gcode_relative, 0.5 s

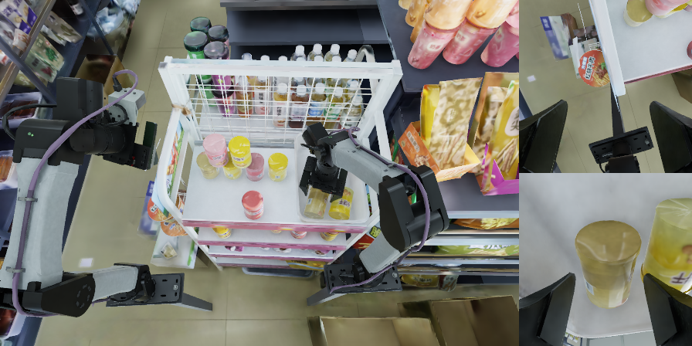R 244 -214 67, 7 -8 -99, -37 -93 5, 73. L 270 257 314, 54 -19 -82, -35 -94 -1, 86. Camera -101 -22 896, 46 -1 -89, -5 -100 -1

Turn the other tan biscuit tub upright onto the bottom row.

T1 G91 G1 X-4.2 Y-2.0 Z-12.3 A-0.3 B0.5 C-0.2 S72.4
T2 G91 G1 X0.0 Y0.0 Z0.0 A0.0 B0.0 C0.0 S87.0
